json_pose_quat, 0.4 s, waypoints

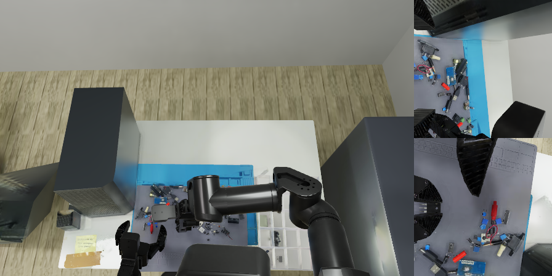R 281 128 34, -4 30 -95, 99 12 -1, 14. L 275 235 107, 82 -10 -57, -14 -99 -2, 105. Camera 50 21 1263, 42 0 -91, -2 -100 -1
{"right": {"position": [0.281, 0.128, 0.034], "rotation": [0.115, -0.655, -0.740, -0.098], "gripper": 0.014}, "left": {"position": [0.275, 0.235, 0.107], "rotation": [0.023, 0.882, -0.068, 0.465], "gripper": 0.105}}

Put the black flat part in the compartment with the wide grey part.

{"right": {"position": [0.282, 0.124, 0.059], "rotation": [0.115, -0.654, -0.740, -0.103], "gripper": 0.007}}
